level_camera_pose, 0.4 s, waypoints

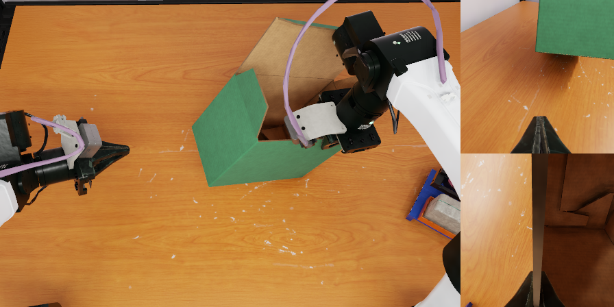R 150 690 314, -26 96 -5, -29 -3 96, 3. L -203 716 314, 86 34 37, 40 -1 -92, 0. Camera 850, -2 92 40, 100 2 0
R538673329474596495471497596003 L449679329586534537540499408000

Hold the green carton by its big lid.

R545671324505600504460498592000 L458672327588526540542498409014
